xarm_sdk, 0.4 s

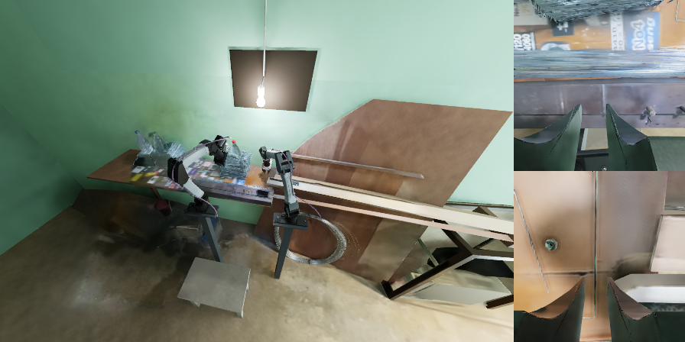R 422 -105 58, 42 -6 -90, -12 -99 1, 21. L 254 215 228, 56 -5 -83, -10 -100 0, 24. Camera -632 -168 934, 77 11 -63, 14 -99 0
right.set_servo_cartesian([421.5, -105.1, 57.7, 179.4, -25.2, -6.5])
right.set_gripper_position(207)
left.set_servo_cartesian([254.2, 215.0, 228.2, -179.9, -33.9, -5.6])
left.set_gripper_position(234)

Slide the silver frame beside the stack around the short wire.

right.set_servo_cartesian([414.0, -78.5, 145.9, 183.9, -42.9, -3.2])
right.set_gripper_position(394)
left.set_servo_cartesian([254.0, 214.8, 228.1, -179.9, -33.9, -5.7])
left.set_gripper_position(230)
